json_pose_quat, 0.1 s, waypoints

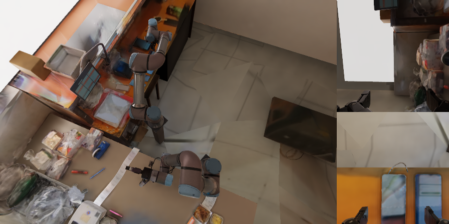R -554 -838 137, 0 3 -100, 95 31 0, 88. L 432 -131 347, 47 -88 9, 4 -8 -100, 88. Camera 296 129 1608, -26 -24 -93, -68 73 0
{"right": {"position": [-0.554, -0.838, 0.137], "rotation": [0.010, -0.589, -0.808, -0.010], "gripper": 0.088}, "left": {"position": [0.432, -0.131, 0.347], "rotation": [0.179, -0.164, 0.654, -0.716], "gripper": 0.088}}

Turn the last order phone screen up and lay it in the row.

{"right": {"position": [-0.555, -0.838, 0.138], "rotation": [0.013, -0.589, -0.808, -0.007]}, "left": {"rotation": [0.177, -0.164, 0.655, -0.716]}}
